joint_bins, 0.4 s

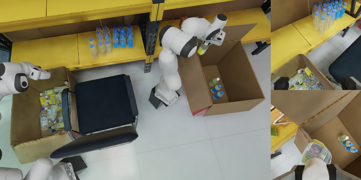R joints -115 -16 29 -144 8 133 18, 27 -988 663, -2 -7 -100, -91 -41 5, 30. L joints 26 25 -63 -106 6 142 77, 574 150 755, 19 -47 -86, -92 -39 1, 73. Camera -223 -28 1734, 26 -22 -94, -63 -77 0

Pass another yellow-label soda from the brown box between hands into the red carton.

121 160 124 146 111 136 149 0 129 127 127 127 128 128 129 241
